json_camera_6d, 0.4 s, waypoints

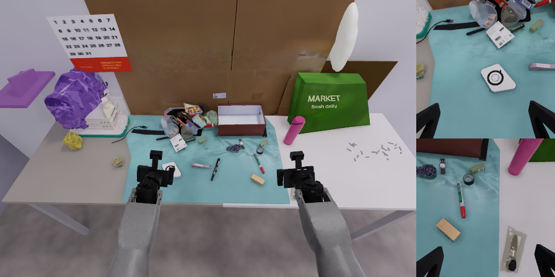R 339 134 847, 7 -19 98, 99 -10 -9, 90. L -205 126 845, -7 -23 97, 99 11 10, 89. Base. Camera 978, -1 -63 -77
{"right": {"position": [0.339, 0.134, 0.847], "rotation": [-0.113, -0.978, -0.177, 0.991, -0.097, -0.094], "gripper": 0.090}, "left": {"position": [-0.205, 0.126, 0.845], "rotation": [0.131, -0.968, -0.216, 0.989, 0.112, 0.097], "gripper": 0.089}, "base": [0.000, 0.000, 0.000]}

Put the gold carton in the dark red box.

{"right": {"position": [0.339, 0.133, 0.847], "rotation": [-0.113, -0.978, -0.178, 0.991, -0.097, -0.094], "gripper": 0.089}, "left": {"position": [-0.206, 0.125, 0.845], "rotation": [0.132, -0.967, -0.217, 0.989, 0.113, 0.098], "gripper": 0.089}, "base": [0.020, 0.000, 0.000]}
